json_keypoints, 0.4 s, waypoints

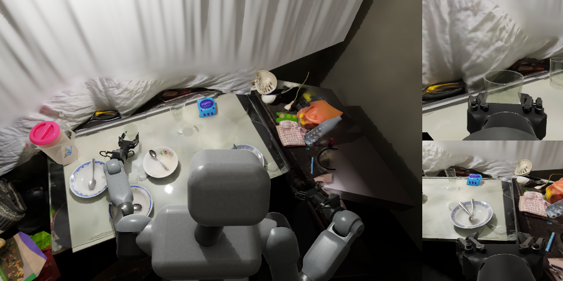R 298 -455 227, 76 29 -58, 37 -93 2, 89. L 681 429 90, 96 -12 -25, -14 -99 -4, 71. Camera -142 9 1372, 51 -3 -86, -2 -100 3
{"right": {"points": [206.2, -489.9, 296.5, 277.4, -404.2, 225.9, 318.1, -505.7, 228.5]}, "left": {"points": [566.1, 444.2, 120.0, 675.0, 384.1, 88.3, 687.7, 474.4, 92.0]}}

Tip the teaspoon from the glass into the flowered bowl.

{"left": {"points": [563.8, 443.3, 115.6, 676.8, 403.9, 88.8, 683.0, 454.0, 88.6]}}
